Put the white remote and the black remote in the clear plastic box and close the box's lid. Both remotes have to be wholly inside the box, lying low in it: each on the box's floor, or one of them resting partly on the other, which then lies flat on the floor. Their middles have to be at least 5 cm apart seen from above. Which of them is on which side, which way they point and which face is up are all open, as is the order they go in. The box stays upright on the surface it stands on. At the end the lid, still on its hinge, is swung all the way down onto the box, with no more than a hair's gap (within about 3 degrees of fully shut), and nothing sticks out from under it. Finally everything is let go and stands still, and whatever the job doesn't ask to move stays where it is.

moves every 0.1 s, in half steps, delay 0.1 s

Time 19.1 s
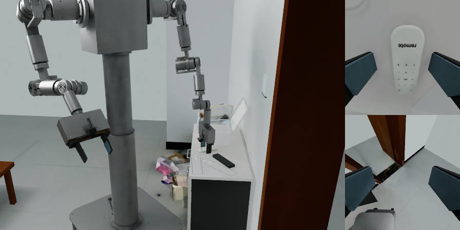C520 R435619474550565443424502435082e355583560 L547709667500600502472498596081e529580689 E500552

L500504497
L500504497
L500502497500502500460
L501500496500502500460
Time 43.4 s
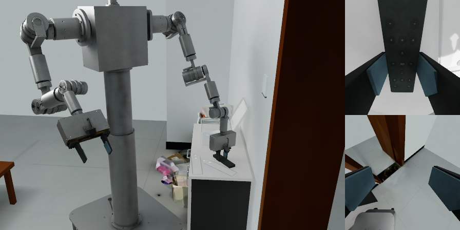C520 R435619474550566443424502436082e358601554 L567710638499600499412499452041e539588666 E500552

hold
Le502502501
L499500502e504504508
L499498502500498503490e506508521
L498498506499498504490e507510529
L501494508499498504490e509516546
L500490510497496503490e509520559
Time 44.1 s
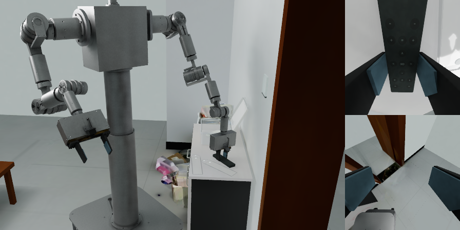C520 R435619474550566443424502436082e358601554 L567709638497600499413497451041e540589669 E500552

L501484514497496503490e511520566
L502480520e513512560
L505474519500498503490e513508560
L504468524e512506564
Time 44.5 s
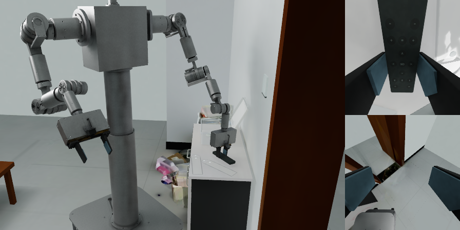C520 R435619474550566443424502436082e358601554 L567705641495600498414494449041e542592682 E500552

L505460525e513504570
L503454531e513502573
L505450532500502497490e512498571
L505450532e511494566
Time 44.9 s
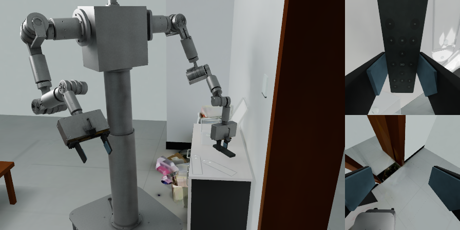C520 R435619474550566443424502436082e358601554 L568696646494600498414494449041e545592695 E500552

L500448531503502497490e510492560
L500448528501502496490e508490553
L498452527501504496490e508490550
L500456526e508490540
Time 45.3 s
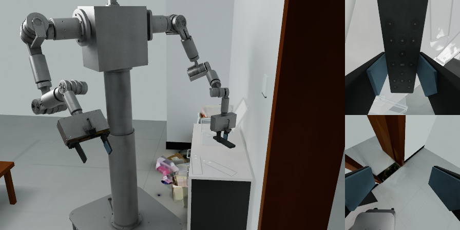C520 R435619474550566443424502436082e358601554 L568685652497600498413496450041e547590707 E500552

L498462519501502496490e506490533
L499472514e504492524
L497484510e501496514
L498494506e501498506
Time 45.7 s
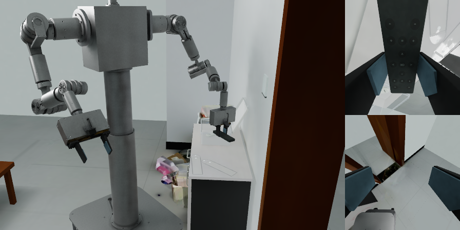C520 R435619474550566443424502436082e358601554 L568679655499600499412499452041e548589713 E500552

hold
hold
hold
hold
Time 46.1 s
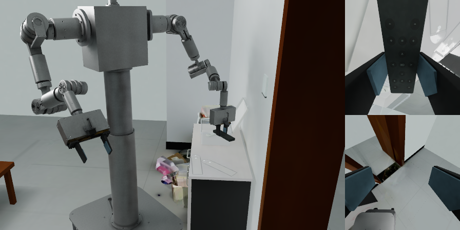C520 R435619474550566443424502436082e358601554 L568678656499600499413499452041e548588714 E500552

hold
hold
L499500502500502500490e500500500
L499502504500506500490e500500503
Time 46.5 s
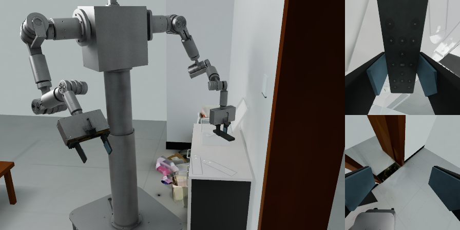C520 R435619474550566443424502436082e358601554 L568678656499600499413499451041e548588714 E500552

L498506512502510501490e498500506
L498508519500514503490e496502512
L498508522499516502490e493500518
L497510529499520502490e492500522
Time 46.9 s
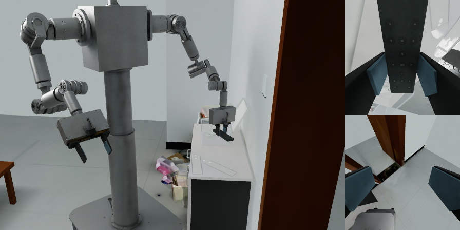C520 R435619474550566443424502436082e358601554 L568679659498600500409498459041e547588716 E500552

L496510533500524503490e491500524
L498512537500528503490e491498526
L498512540499530502490e490498528
L499512546499532502490e489496532
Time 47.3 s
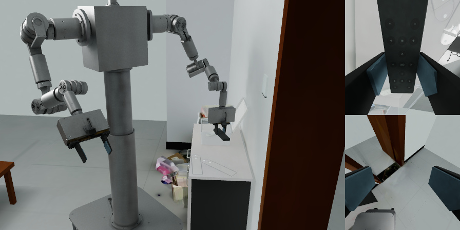C520 R435619474550566443424502436082e358601554 L568681666497600500403497478041e546588721 E500552

L498512547499534502490e489496532
L499510548499536502490e489494532
L500508551500538500490e488494534
L501508552500538500490e488492534
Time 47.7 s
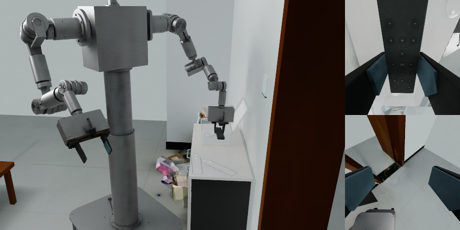C520 R435619474550566443424502436082e358601554 L567683675495600500400495504041e543587728 E500552

L501508552499538502490e488490534
L504506552498540499490e488490534
L504504552498540499490e488488534
L504502552500540500490e489486532
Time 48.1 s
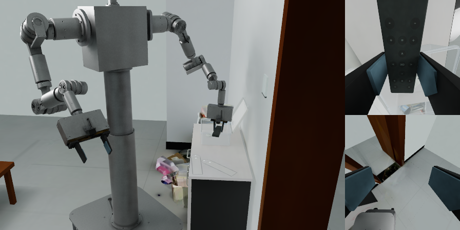C520 R435619474550566443424502436082e358601554 L568685686495600500406496534041e541585735 E500552

L505500551500538497490e489486532
L505498548500538497490e489486532
L503498547501538498490e490486528
L506498543498536499490e491486526
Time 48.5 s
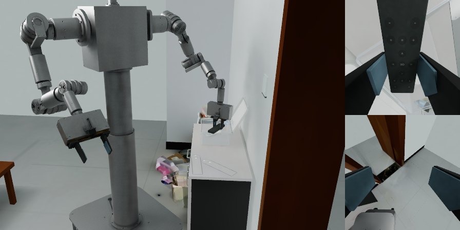C520 R435619474550566443424502436082e358601554 L569684696497600501420497560041e539582742 E500552

L507496539498532499490e493486525
L507496536501530498490e494486521
L505496532501528498490e495488519
L504496527500526497490e493488518
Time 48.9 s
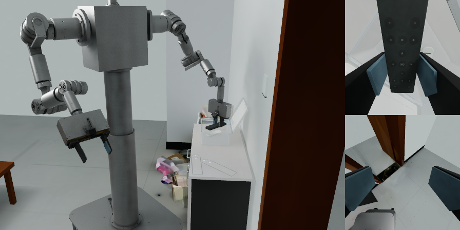C520 R435619474550566443424502436082e358601554 L570683704498600501437498578041e537579746 E500552

L504496524500522497490e495490516
L502496520501516498490e496492512
L503498513501512498490e498496506
L502498507500506500490e499498504
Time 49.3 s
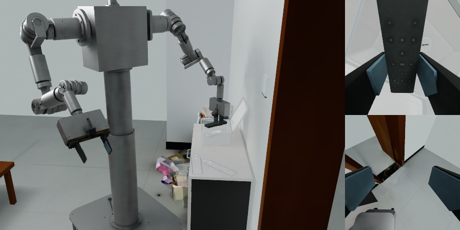C520 R435619474550566443424502436082e358601554 L571683709499600501449499586041e536577749 E500552

Le499500502
hold
hold
hold
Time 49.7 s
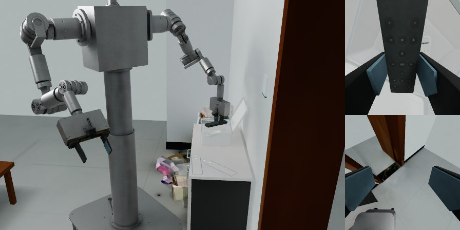C520 R435619474550566443424502436082e358601554 L571682709500600501450499587041e536577749 E500552

hold
L498514499
L498526499
L498528499
L498528499
L498516499
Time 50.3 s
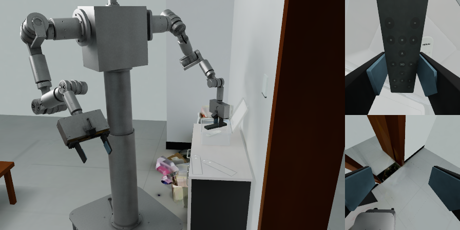C520 R435619474550566443424502436082e358601554 L571687709499600501450499587041e536579747 E500552

L498516499
L498524499
L498528499500502500490
L500528497
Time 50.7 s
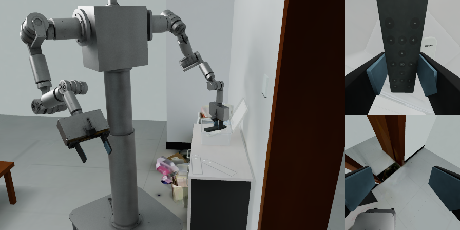C520 R435619474550566443424502436082e358601554 L571691709499600501450499587041e535581745 E500552

L498518499
L500516497
L501524498
L498528499
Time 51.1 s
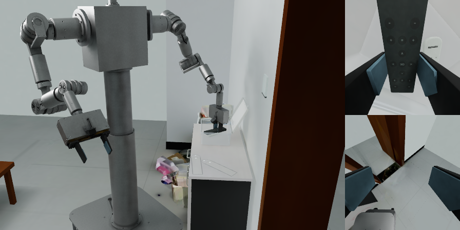C520 R435619474550566443424502436082e358601554 L571696709499600501451499587041e535584743 E500552

L498528499
L498528499
L501528498
L501530498
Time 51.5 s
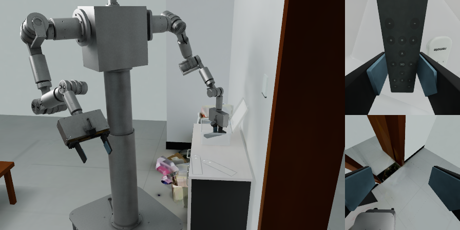C520 R435619474550566443424502436082e358601554 L571702710500600501451499587040e535587739 E500552

L500526497
L500520497
L501516498
L501512498
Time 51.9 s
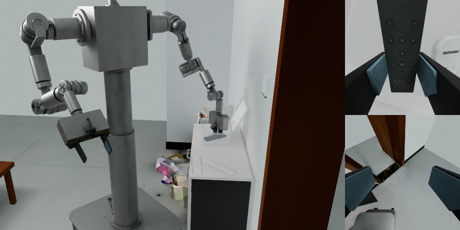C520 R435619474550566443424502436082e358601554 L571707710500600501451499587040e535589735 E500552

L498508499
L498504499500500500515
L500502500500500500515
L500500500500500500508
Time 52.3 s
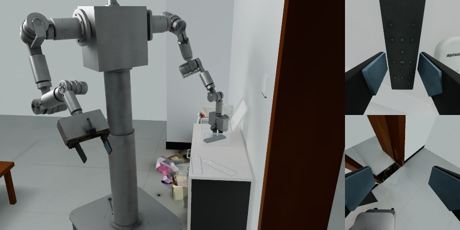C520 R435619474550566443424502436082e358601554 L571708710500600501451499587051e535590733 E500552

hold
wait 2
L501494498
L500488500
L499482502
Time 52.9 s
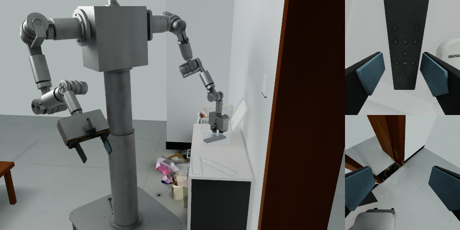C520 R435619474550566443424502436082e358601554 L571707708500600501451499587055e535589734 E500552

L499476502
L500472503
L502472501
L502472501
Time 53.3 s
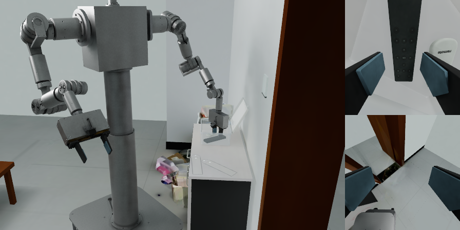C520 R435619474550566443424502436082e358601554 L570702709499600501451499587055e535587738 E500552

L500472500
L499472502
L499486502
L500486503
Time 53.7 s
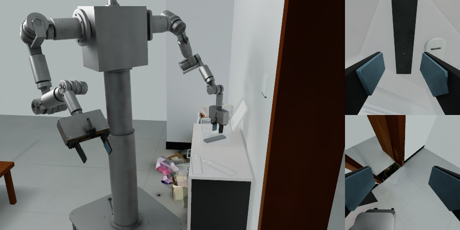C520 R435619474550566443424502436082e358601554 L570697708499600501451499587055e535584742 E500552

L500476500
L500472500
L502472501
L500472503
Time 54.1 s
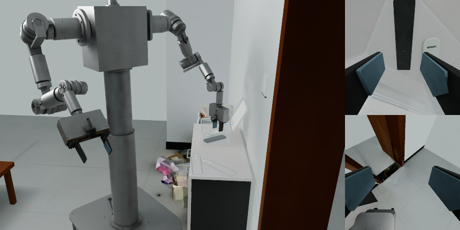C520 R435619474550566443424502436082e358601554 L571692708499600501451499587055e535582745 E500552

L499472502
L500472500
L500486500
hold
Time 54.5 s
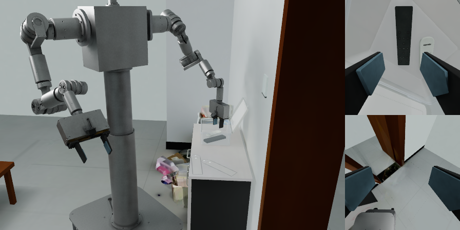C520 R435619474550566443424502436082e358601554 L571686708500600501452499587055e535579748 E500552

hold
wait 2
L496504502502498501500e500504497
L483516505510496503500e501512486
L470528509521492506500e505526468
